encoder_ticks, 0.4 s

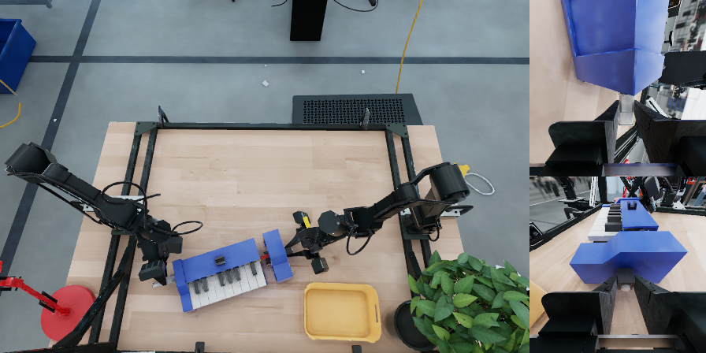R joints 10 104 30 44 -8 -4, -93 -60 42, -28 82 -50, 95 32 0, 22. L joints -24 56 9 -3 35 -55, -180 308 50, -73 -24 -63, -60 -20 77, 20. Camera -293 -2 1013, 42 2 -91, 1 -100 -2
2160,3231,2386,2549,1958,2000,22,1776,2686,2148,2018,2445,1417,20

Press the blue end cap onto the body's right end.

2165,3247,2406,2546,1965,2007,11,1776,2686,2148,2018,2445,1417,7
